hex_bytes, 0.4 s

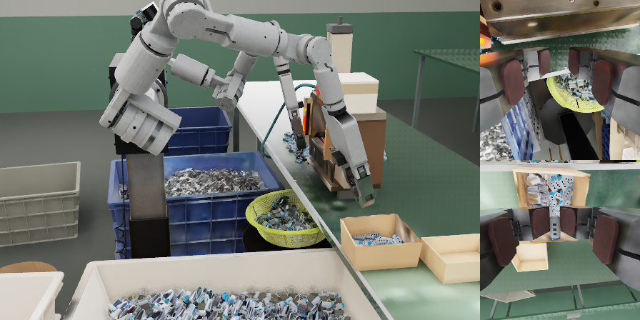R 338 600 1313, 34 93 13, -15 -9 99, 17. L 234 640 1906, 25 96 -14, -5 -13 -99, 39. Camera 769, 0 34 94, 100 0 0

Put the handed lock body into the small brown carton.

827712CE88018077FFD40800800800800800800A28
